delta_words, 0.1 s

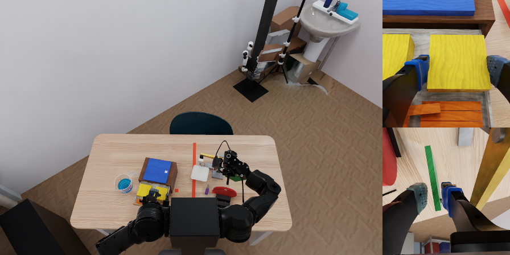R 191 1104 489, 22 97 11, 21 -16 96, 19. L -172 1172 395, 16 56 81, 98 -1 -19, 63. Camera 1279, -1 82 57, 100 1 0

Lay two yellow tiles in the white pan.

R right 0 open 1 L right 2 up 13 tipaway 0 close 13
